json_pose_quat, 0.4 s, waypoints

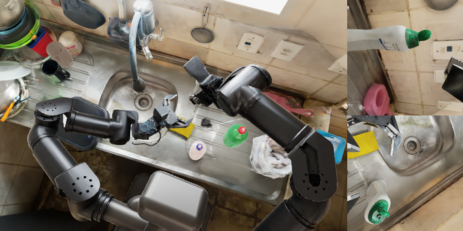R 462 47 304, 23 34 -91, 90 -44 6, 53. L 444 81 170, 83 -53 -19, -54 -84 0, 106. Camera 124 5 1201, 24 10 -96, 38 -93 -1
{"right": {"position": [0.462, 0.047, 0.304], "rotation": [0.084, -0.826, -0.524, -0.190], "gripper": 0.053}, "left": {"position": [0.444, 0.081, 0.170], "rotation": [0.177, 0.740, -0.216, 0.612], "gripper": 0.106}}

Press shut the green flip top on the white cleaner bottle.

{"right": {"position": [0.510, 0.068, 0.311], "rotation": [0.107, -0.855, -0.450, -0.237]}, "left": {"position": [0.498, 0.086, 0.177], "rotation": [0.160, 0.740, -0.193, 0.624], "gripper": 0.107}}
